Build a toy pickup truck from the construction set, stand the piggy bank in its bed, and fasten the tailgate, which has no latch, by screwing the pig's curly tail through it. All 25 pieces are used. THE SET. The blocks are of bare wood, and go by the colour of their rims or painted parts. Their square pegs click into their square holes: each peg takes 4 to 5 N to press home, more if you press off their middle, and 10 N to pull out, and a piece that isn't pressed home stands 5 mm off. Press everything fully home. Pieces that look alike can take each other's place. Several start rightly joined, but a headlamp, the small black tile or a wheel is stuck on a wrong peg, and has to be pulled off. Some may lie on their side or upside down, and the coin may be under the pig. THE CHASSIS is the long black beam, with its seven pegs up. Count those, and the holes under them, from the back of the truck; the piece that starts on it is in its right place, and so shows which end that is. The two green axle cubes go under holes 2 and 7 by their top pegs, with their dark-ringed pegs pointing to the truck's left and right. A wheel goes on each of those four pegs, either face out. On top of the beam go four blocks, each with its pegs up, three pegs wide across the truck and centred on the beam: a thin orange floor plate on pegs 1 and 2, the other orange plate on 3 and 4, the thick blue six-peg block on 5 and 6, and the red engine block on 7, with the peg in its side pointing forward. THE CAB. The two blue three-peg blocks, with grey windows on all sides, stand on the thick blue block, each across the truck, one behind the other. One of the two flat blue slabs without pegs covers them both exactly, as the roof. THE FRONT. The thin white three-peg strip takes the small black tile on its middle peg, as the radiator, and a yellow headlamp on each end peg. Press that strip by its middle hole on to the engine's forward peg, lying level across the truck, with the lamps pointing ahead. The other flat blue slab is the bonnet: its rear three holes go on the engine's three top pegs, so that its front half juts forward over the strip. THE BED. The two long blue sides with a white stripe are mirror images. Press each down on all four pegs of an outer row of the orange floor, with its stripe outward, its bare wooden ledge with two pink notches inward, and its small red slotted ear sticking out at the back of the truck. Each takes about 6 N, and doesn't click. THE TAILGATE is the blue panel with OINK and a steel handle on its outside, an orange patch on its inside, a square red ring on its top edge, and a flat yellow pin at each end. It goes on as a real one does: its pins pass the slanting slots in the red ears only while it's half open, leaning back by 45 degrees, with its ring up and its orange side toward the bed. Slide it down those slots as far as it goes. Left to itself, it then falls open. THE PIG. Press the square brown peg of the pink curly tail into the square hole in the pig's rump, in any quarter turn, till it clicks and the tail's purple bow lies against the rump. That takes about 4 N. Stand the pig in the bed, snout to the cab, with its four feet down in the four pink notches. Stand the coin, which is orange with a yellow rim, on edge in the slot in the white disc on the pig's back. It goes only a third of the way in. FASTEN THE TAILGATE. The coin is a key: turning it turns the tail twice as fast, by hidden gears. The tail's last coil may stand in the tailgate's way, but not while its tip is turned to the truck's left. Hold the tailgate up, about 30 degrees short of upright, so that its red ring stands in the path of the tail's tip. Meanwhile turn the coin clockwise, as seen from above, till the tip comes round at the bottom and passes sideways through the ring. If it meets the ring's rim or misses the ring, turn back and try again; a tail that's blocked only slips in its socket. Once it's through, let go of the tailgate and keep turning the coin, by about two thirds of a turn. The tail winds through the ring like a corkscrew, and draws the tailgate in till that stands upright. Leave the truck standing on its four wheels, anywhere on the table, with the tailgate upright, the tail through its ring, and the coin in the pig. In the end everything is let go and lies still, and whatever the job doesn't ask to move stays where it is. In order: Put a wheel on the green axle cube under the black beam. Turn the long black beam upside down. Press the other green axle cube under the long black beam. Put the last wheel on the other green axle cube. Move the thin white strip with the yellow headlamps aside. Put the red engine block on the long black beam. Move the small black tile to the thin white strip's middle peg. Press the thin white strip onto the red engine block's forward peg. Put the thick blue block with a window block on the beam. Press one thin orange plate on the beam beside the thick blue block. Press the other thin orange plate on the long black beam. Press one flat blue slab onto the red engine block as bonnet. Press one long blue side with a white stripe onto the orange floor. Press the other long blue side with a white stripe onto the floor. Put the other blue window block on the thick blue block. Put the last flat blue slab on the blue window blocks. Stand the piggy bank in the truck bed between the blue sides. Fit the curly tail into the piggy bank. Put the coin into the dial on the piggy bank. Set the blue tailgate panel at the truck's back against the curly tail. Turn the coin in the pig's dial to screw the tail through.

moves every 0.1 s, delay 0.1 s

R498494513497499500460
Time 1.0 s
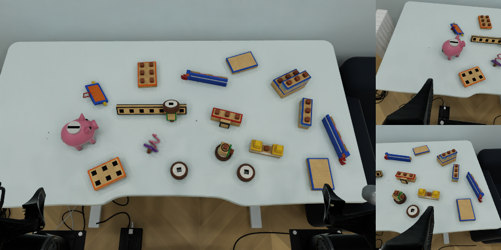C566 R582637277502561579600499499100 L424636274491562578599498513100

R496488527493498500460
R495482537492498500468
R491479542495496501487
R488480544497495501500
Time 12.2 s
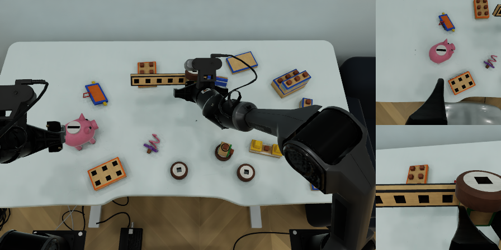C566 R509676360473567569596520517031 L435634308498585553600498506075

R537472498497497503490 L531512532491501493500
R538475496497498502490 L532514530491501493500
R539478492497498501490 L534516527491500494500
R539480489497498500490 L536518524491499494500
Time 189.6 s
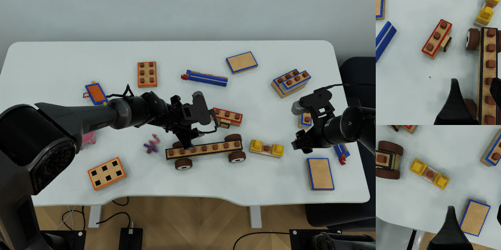C566 R580672315496598521592495540054 L509680330557579524531506405043

R494507508498484496500 L464487512500493500500
R494507508498484496500 L463488511500492500500
R494507507498484497500 L464488510500492500500
R493509506498482497500 L476494504499496500500
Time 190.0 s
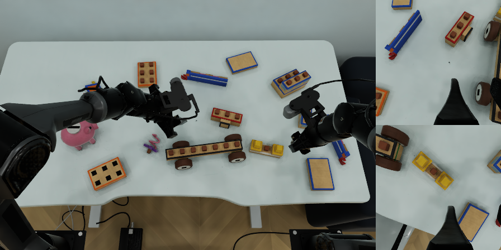C566 R579675316496598517584494554054 L496674336554578532541509409043

R492511507497479496500 L489499499
R491513507497478496500 L498502495
R491514507497477496500 L500503493497502500500
R491515506496477497500 L500503493497501500500
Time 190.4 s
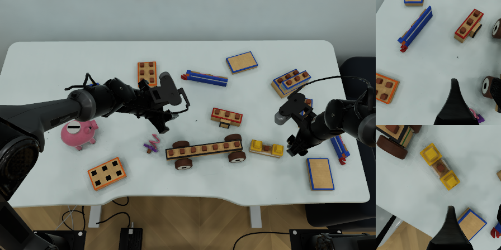C566 R578680317496599512572494569054 L494673338553578534543510410043

R491516506496477497500 L500503494
R491517506496477497500 L500503495
R490518505496477497500 L501503495
R491519505497476498500 L501503495
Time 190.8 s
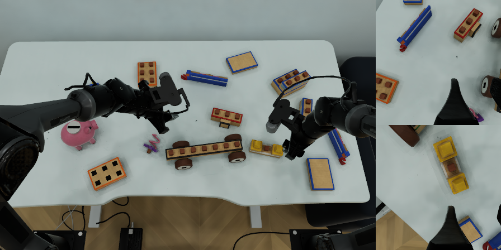C566 R576687318497600504551498586054 L494673337553578534543509410043

R491519504497477498500 L500503495
R493513504498483499500 L500503495
R494512503499488499500 L501503495
R495510503500491499500 L501503495
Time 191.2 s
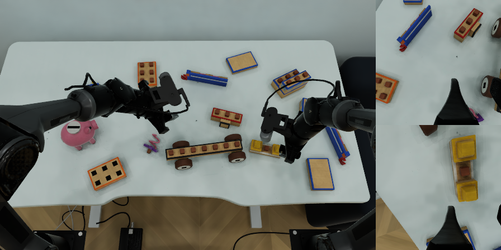C566 R575692318498600500533501594054 L493673337553578534543509410043

R495510503500492500500 L501503495
R496509503500493500500 L500503495
R496508503499494500500 L500503495
R496508503499494500500 L501503495
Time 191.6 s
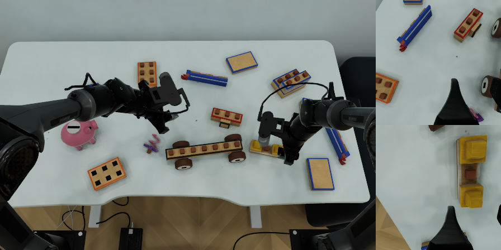C566 R574696318498600498526502597054 L493673337553578534543509410043

R496507503500494500500 L501503495
R496506502500495500500 L501503495
R496503503500497500500 L500503495
R496501502 L500503495
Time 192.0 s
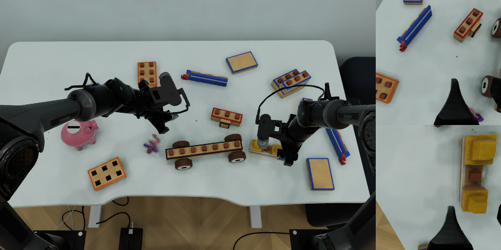C566 R574698318498600497522503598054 L494673337553578533543509410043

R496500503 L500503495
R496499503 L500502495
R497499503 L500502496
R497498503 L500503496
R497498503 L500502496
R497498503 L500502496
R497498503 L500502496
R497499502 L500502496
R497499502 L500502496
R498499502 L500502496
R498499502 L500502496
R498499501 L500502496
R498499501 L500502497
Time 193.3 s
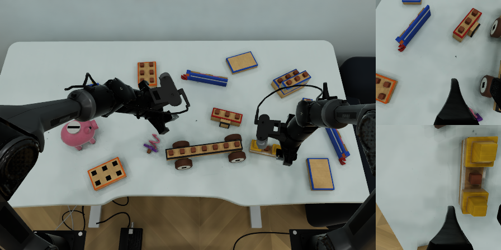C566 R574699319498600497521503598054 L494673337553578532543508410043

R498499501 L500502498
R498499501
R498499501
R498499501
R498499501
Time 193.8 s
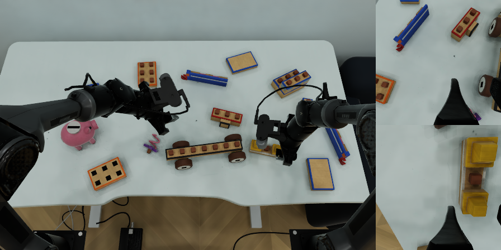C566 R573699319498600497521503598054 L494673336554578532542508410043

hold
hold
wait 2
R500507501
R500514501
